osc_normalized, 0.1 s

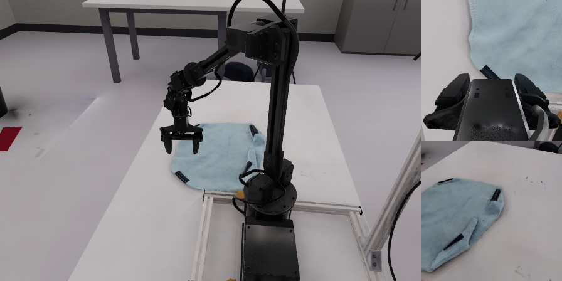R 157 200 76, -2 -1 -100, 8 -100 1, 56. Camera -418 64 524, 80 9 -59, 12 -99 0

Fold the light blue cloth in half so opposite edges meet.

[0.073, 0.030, -0.022, 0.000, -0.003, -0.022, -0.74]
